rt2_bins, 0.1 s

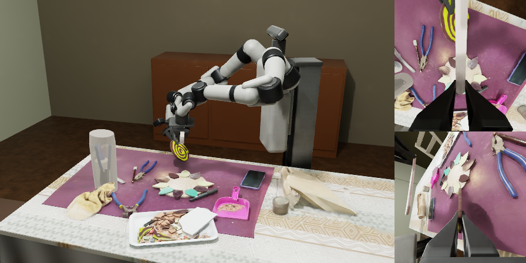R 442 -17 99, -10 83 -55, 63 -37 -68, 6. L 427 162 186, 0 -25 -97, -99 10 -2, 18. Camera 537 1797 820, -10 -93 -34, -99 11 0

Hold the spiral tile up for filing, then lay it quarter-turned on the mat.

0 130 129 125 122 142 125 255 128 128 128 128 128 128 241
